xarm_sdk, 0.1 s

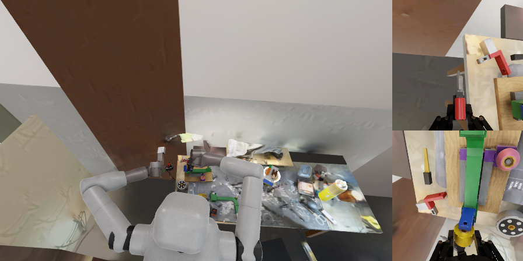R 488 41 116, 22 26 -94, -96 -9 -26, 32. L 493 173 61, 50 -20 -84, 4 -97 26, 19. Camera -102 -39 1193, 65 4 -76, 8 -100 2
right.set_servo_cartesian([488.2, 40.7, 115.9, -164.7, 13.4, -80.9])
right.set_gripper_position(383)
left.set_servo_cartesian([493.1, 172.7, 60.7, 163.1, -28.6, 10.5])
left.set_gripper_position(228)

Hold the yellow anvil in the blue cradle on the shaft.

right.set_servo_cartesian([488.2, 40.8, 110.2, -164.8, 13.4, -80.9])
right.set_gripper_position(220)
left.set_servo_cartesian([493.1, 172.6, 60.8, 163.1, -28.6, 10.6])
left.set_gripper_position(56)
